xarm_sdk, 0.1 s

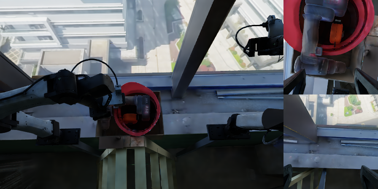R 273 -471 757, 50 0 -87, 3 -100 2, 98. L 66 142 685, 10 -33 -94, -99 -14 -5, 71. Camera -176 23 1351, 40 -2 -92, -3 -100 1
right.set_servo_cartesian([272.6, -470.9, 756.9, 178.7, -29.7, 2.1])
right.set_gripper_position(850)
left.set_servo_cartesian([66.2, 141.6, 684.9, -176.8, -20.0, -83.0])
left.set_gripper_position(617)

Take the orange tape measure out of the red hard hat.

left.set_servo_cartesian([55.9, 130.3, 679.2, -175.8, -19.6, -86.7])
left.set_gripper_position(613)
